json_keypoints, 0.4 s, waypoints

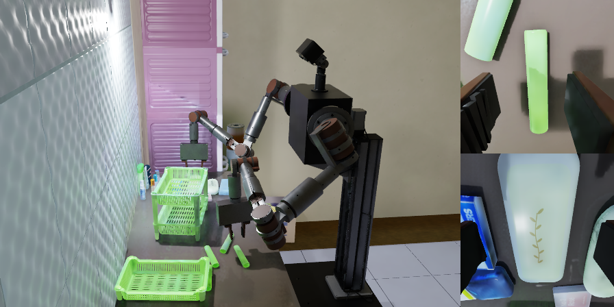R 482 -392 76, 2 15 -99, -99 13 0, 71. L 339 302 82, -5 2 -100, -99 -15 4, 40. Camera 528 1773 958, -10 -93 -34, -99 11 0
{"right": {"points": [479.2, -410.6, 195.0, 526.6, -398.1, 76.4, 436.5, -385.9, 76.5]}, "left": {"points": [345.0, 299.7, 202.2, 310.0, 297.3, 83.7, 368.8, 306.1, 81.1]}}

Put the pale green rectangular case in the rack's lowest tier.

{"right": {"points": [476.3, -437.7, 183.0, 523.6, -425.0, 64.4, 432.9, -413.5, 64.6]}, "left": {"points": [346.0, 301.0, 203.0, 311.3, 298.9, 84.4, 370.0, 308.0, 82.0]}}
